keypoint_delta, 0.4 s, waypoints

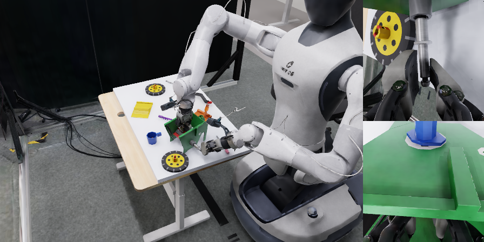R 7 889 1026, -7 100 -2, 74 6 67, 6. L 99 919 926, -76 60 25, 62 58 53, 11. Camera 971, 0 63 78, 100 0 0

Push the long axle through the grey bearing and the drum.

R510504497514500499505499491 L509502506481482488496491501
